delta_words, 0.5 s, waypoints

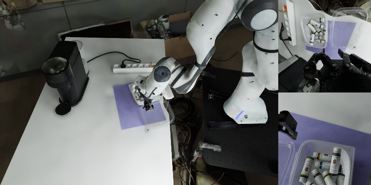R 20 900 689, -20 93 30, 29 35 -89, 61. Camera 1014, 0 77 64, 100 0 0

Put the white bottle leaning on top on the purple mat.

R left 11 up 1 away 82 tipnear 16 ccw 2 tipright 1 close 11
